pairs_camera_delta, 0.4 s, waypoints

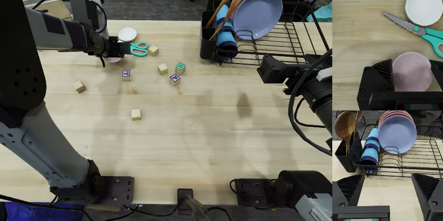R 304 -134 395, 0 -78 63, 100 0 0, 92. L -206 -238 638, 3 -26 97, 100 3 -2, 74. Camera 526, 0 -41 -91

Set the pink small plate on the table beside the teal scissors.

R: position x=+0 y=+0 z=+0 rotation rx=+0.1 ry=+0.0 rz=+0.0 grip=+1 | L: position x=+0 y=+11 z=+22 rotation rx=-0.6 ry=-0.1 rz=+0.0 grip=-4
